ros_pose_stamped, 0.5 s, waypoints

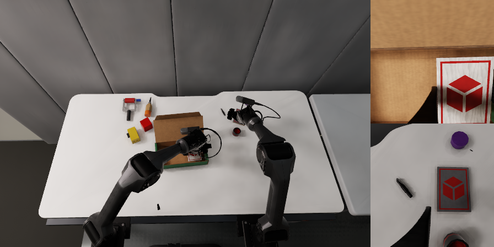R 524 -285 68, 48 -17 -86, -33 -94 0, 85. L 356 -45 38, 18 3 -98, 11 -99 -1, 63. Camera -46 5 1025, 49 -1 -87, 0 -100 1
right_pose: {position: {x: 0.5239, y: -0.2850, z: 0.0679}, orientation: {x: 0.951, y: -0.162, z: 0.258, w: 0.043}}
right_gripper: {position: 0.0855}
left_pose: {position: {x: 0.3560, y: -0.0445, z: 0.0384}, orientation: {x: -0.994, y: -0.056, z: -0.092, w: 0.008}}
left_gripper: {position: 0.0631}

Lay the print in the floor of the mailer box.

right_pose: {position: {x: 0.5236, y: -0.2854, z: 0.0687}, orientation: {x: 0.952, y: -0.160, z: 0.257, w: 0.046}}
right_gripper: {position: 0.0859}
left_pose: {position: {x: 0.3564, y: -0.0427, z: 0.0169}, orientation: {x: -0.994, y: -0.056, z: -0.090, w: 0.009}}
left_gripper: {position: 0.0574}
